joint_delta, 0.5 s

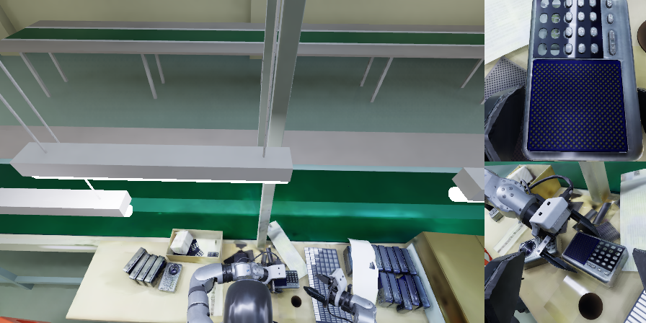R joints 15 -49 -54 -27 51 66 71, 190 -223 164, 55 75 -37, 62 -67 -41, 80. L joints -75 24 -77 1 -57 40 -7, 240 -129 21, 7 -72 -70, -100 -5 -5, 79. Camera -96 22 1073, 69 2 -72, 3 -100 0

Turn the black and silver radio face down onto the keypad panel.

L500500499500502499499460
